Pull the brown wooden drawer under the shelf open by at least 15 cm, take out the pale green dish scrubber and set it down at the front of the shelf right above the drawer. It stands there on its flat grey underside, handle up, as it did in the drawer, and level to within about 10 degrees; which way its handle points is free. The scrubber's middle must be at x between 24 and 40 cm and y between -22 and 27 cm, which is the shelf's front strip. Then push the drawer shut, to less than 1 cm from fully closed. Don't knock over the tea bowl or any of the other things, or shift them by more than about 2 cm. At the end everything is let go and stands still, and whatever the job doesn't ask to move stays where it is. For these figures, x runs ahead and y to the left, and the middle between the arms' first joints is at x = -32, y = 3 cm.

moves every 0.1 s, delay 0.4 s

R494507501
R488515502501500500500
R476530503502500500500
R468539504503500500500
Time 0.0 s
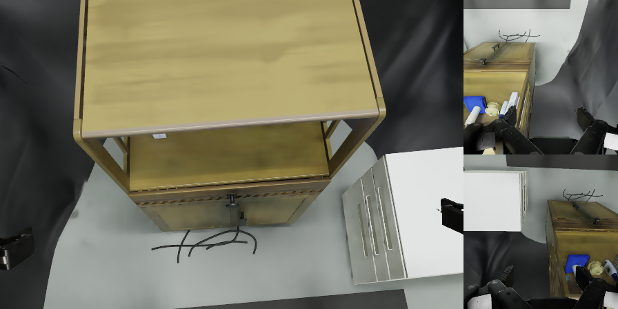C570 R592651286497588547401502489087 L413652272497589546400500493088

R458550505504500501495
R455554506505501501495
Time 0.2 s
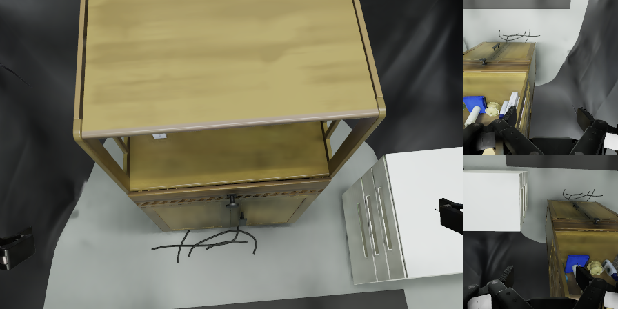C570 R590653287496588547401502489087 L413652272497589546400500493088

R452558507505501501493
R452558507504500500500
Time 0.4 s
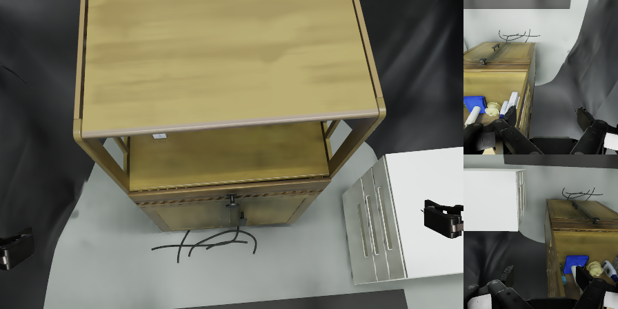C570 R585660287496587548401502489087 L413652272497589546400500493088

R452559507504500501500
R452559506504500501500
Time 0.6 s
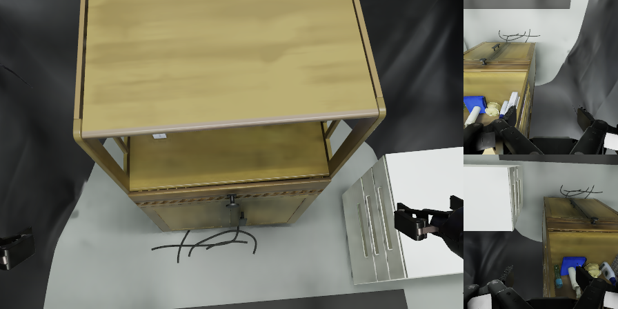C570 R577670288496586551401501489082 L413652272497589546400500493088

R452559506504501501500
R452559506504500500500
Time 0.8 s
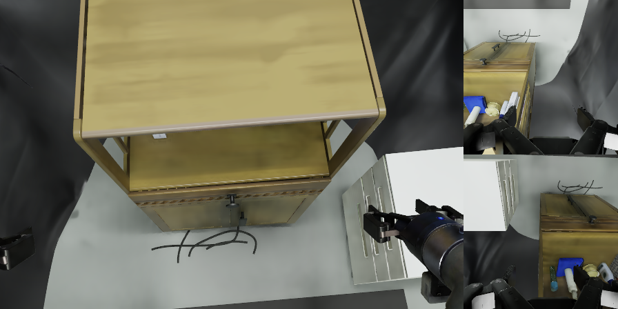C570 R566683290496584554401502490080 L413652272497589546400500493088

R453559506504500501494
R453559506505500501494
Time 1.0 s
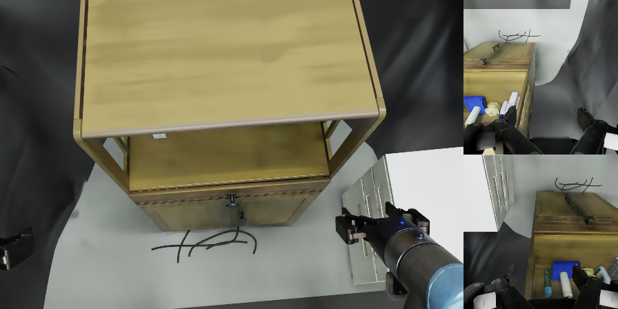C570 R559692291495583556401501490080 L413652272497589546400500493088

R453559506504501501492
R452559506504501500500
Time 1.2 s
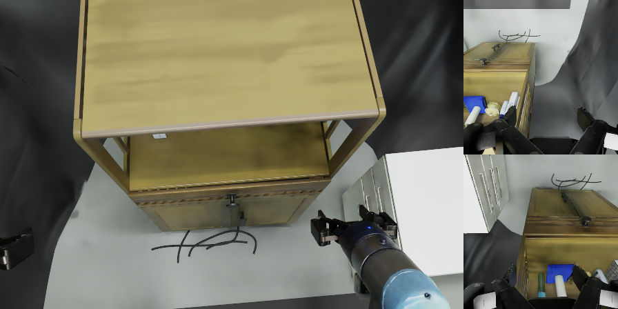C570 R550702292495581558400501490080 L413652272497589546400500493088

R452559506504501500500
R452559506505500501500
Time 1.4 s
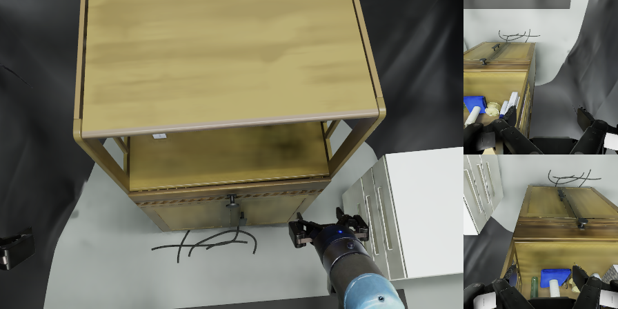C570 R539716294495579561400501490074 L413652272497589546400500493088

R452559506504500501495
R452559507504500501495
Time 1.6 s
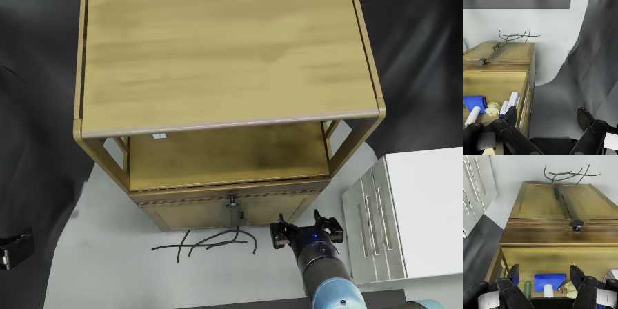C570 R533724294495578563400501491072 L413652272497589546400500493088

R456554507504500500494
R460550505504500501500
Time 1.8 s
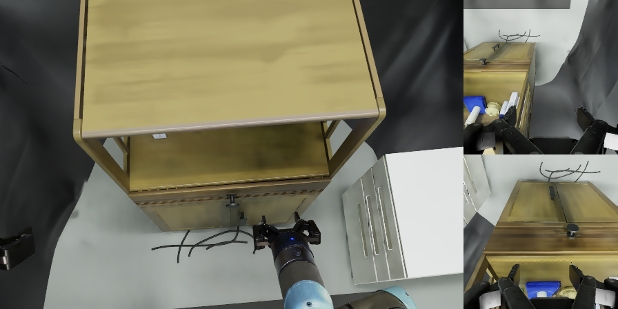C570 R524735296495576565400501491072 L413652272497589546400500493088

R471536504
R478527503502501500500
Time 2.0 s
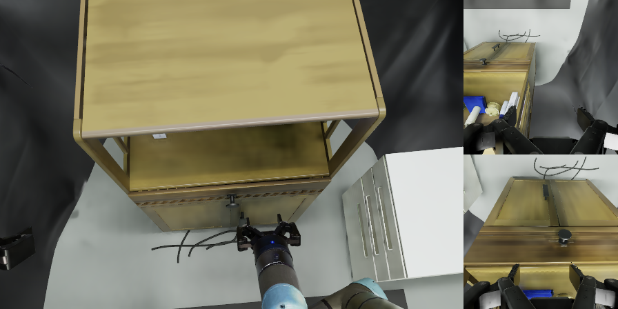C570 R515746297494574567400500491068 L413652272497589546400500493088

R490512502
R495505500
